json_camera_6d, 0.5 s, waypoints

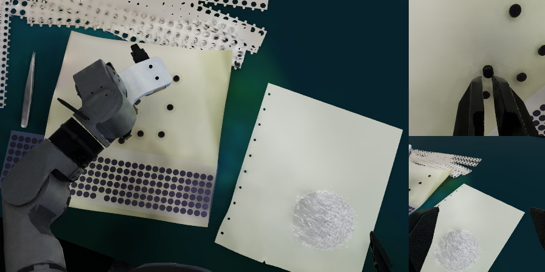R 262 122 777, -32 -83 45, 95 -30 13, 82. L -118 -44 964, 12 14 98, 50 85 -18, 8. Camera 960, 0 -21 -98
{"right": {"position": [0.262, 0.122, 0.777], "rotation": [-0.028, -0.464, -0.885, 0.946, -0.298, 0.126], "gripper": 0.082}, "left": {"position": [-0.118, -0.044, 0.964], "rotation": [0.858, -0.513, -0.033, 0.499, 0.847, -0.184], "gripper": 0.008}}

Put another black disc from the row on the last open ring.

{"right": {"position": [0.261, 0.122, 0.777], "rotation": [-0.027, -0.463, -0.886, 0.946, -0.299, 0.127], "gripper": 0.082}, "left": {"position": [-0.119, -0.041, 0.971], "rotation": [0.860, -0.510, -0.033, 0.496, 0.848, -0.187], "gripper": 0.000}}
